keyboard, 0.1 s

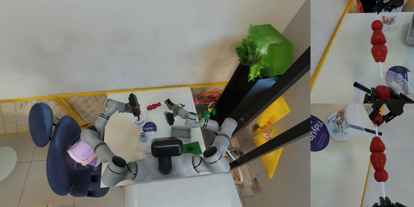R 55 1056 653, -42 55 72, -30 -83 47, 5. L -157 1091 595, 38 87 31, 31 20 -93, 31. Camera 1277, -2 85 52, 100 2 0

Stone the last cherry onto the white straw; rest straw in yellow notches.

R> x5 L> a1 x31
